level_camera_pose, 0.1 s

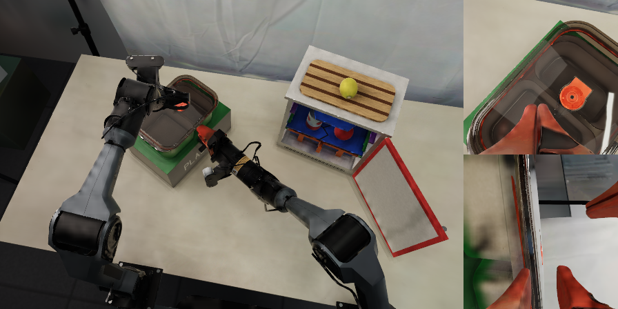R -77 773 427, -72 2 69, -1 -100 2, 21. L -183 699 488, -1 83 56, 100 0 1, 0. Camera 970, 0 90 43, 100 0 0
R481693357428502569499400502021 L454675372499583556600500501000

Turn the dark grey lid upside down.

R479694361425501567499400500021
